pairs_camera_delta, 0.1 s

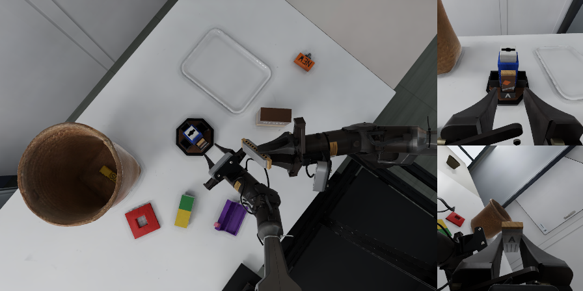R 100 20 617, -99 15 -2, -9 -71 -70, 26. L -18 18 830, -62 -58 53, 71 -70 6, 42. Camera 938, 0 -7 -100

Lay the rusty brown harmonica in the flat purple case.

R: position x=+0 y=+0 z=+0 rotation rx=-0.1 ry=+0.0 rz=+0.1 grip=-26 | L: position x=-11 y=-7 z=+8 rotation rx=-0.1 ry=-0.1 rz=-0.1 grip=+1
